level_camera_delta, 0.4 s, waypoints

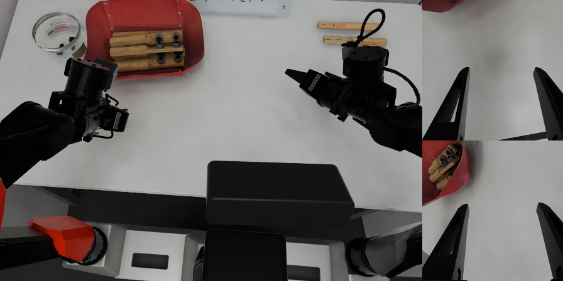R 198 642 384, -51 52 68, 71 71 -1, 60. L -207 654 319, 10 81 58, 94 11 -32, 58. Camera 800, 1 94 35, 100 -1 0

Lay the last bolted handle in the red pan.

R500500501500500500501 L481495460505488485501
